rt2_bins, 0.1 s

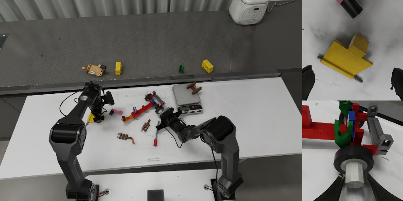R 383 -60 22, 76 40 -51, 54 -83 15, 20. L 379 292 75, 3 19 -98, -95 -30 -9, 96. Camera -98 10 933, 53 -1 -85, -5 -100 -2

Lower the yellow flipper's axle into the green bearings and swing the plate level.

0 128 128 128 128 128 128 255 128 128 128 128 129 117 7
